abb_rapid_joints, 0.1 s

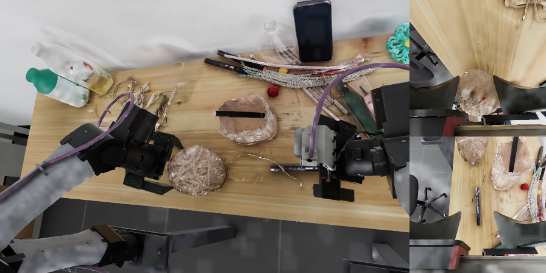R joints 8 81 40 -36 -59 -74, 218 -151 81, 0 86 -51, 100 -1 -2, 86. L joints -27 87 53 -58 -4 -106, 206 178 56, 0 8 -100, 98 -20 -2, 87. Camera 136 -211 703, 20 43 -88, 8 -90 -42
T_ROB_R: MoveAbsJ [7.9,81.4,40.1,-35.7,-58.7,-73.9], vmax, fine, tool0;
T_ROB_R: g_MoveTo 85.9;
T_ROB_L: MoveAbsJ [-27.0,87.0,52.7,-57.8,-3.7,-105.9], vmax, fine, tool0;
T_ROB_L: g_MoveTo 87.0;

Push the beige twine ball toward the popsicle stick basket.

T_ROB_R: g_MoveTo 87.0;
T_ROB_L: MoveAbsJ [-27.7,86.2,52.4,-57.6,-3.3,-105.9], vmax, fine, tool0;
